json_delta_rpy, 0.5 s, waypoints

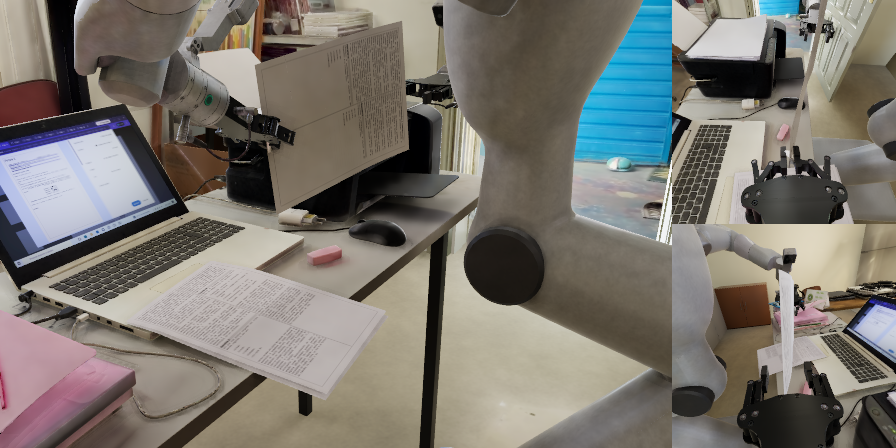R 255 -167 260, 3 100 -7, 100 -3 0, 50. L 312 150 239, 6 -86 -51, -99 -11 6, 9. Camera -229 812 443, 51 -78 -36, -84 -55 0

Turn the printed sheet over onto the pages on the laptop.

{"right": {"position": {"x": -6.9, "y": -33.2, "z": 2.0}, "rotation": {"roll": 0.0, "pitch": -0.2, "yaw": -6.6}, "grip": 1.00}, "left": {"position": {"x": -33.2, "y": 14.1, "z": -15.0}, "rotation": {"roll": -11.0, "pitch": 23.1, "yaw": 18.8}, "grip": 0.00}}
